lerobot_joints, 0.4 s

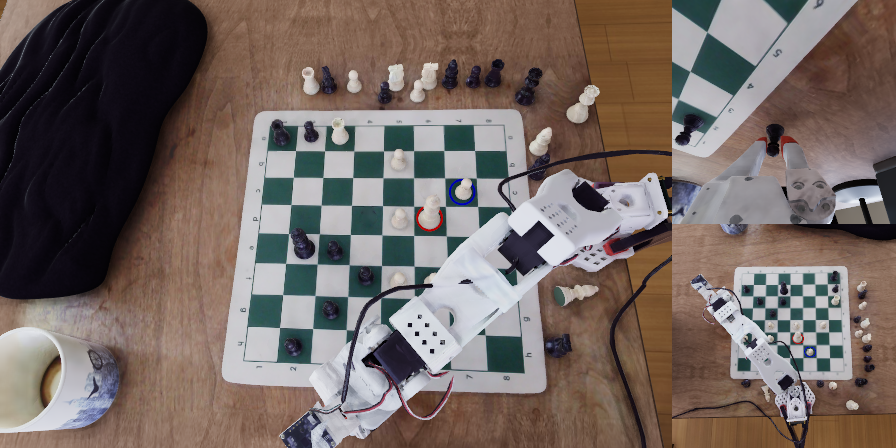R joints -37 48 -44 60 91, 267 200 39, 37 24 -90, -56 83 -2, 11. Camera 226 196 575, 7 -36 -93, -99 5 -9
{"j1.pos": -36.8, "j2.pos": 48.0, "j3.pos": -43.6, "j4.pos": 60.2, "j5.pos": 90.5, "grip.pos": 9}

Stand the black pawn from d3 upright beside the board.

{"j1.pos": -38.2, "j2.pos": 49.7, "j3.pos": -42.6, "j4.pos": 58.1, "j5.pos": 91.4, "grip.pos": 4}
